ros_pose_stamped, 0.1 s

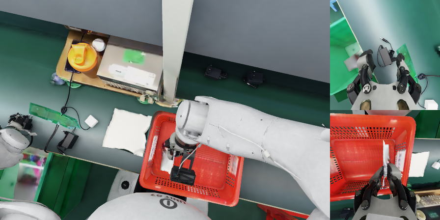R 220 -5 152, -43 11 -90, -1 99 13, 8. L 189 628 74, 28 59 -75, 90 -43 0, 62. Camera 229 30 897, 17 4 -98, 23 -97 0
right_pose: {position: {x: 0.2204, y: -0.0046, z: 0.1524}, orientation: {x: 0.020, y: -0.974, z: -0.063, w: 0.218}}
right_gripper: {position: 0.0085}
left_pose: {position: {x: 0.1886, y: 0.6285, z: 0.0739}, orientation: {x: -0.792, y: -0.499, z: -0.297, w: 0.188}}
left_gripper: {position: 0.0620}

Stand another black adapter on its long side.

right_pose: {position: {x: 0.2177, y: -0.0404, z: 0.1261}, orientation: {x: 0.010, y: -0.973, z: -0.043, w: 0.225}}
right_gripper: {position: 0.0003}
left_pose: {position: {x: 0.1928, y: 0.6313, z: 0.0796}, orientation: {x: -0.769, y: -0.585, z: -0.207, w: 0.154}}
left_gripper: {position: 0.0516}
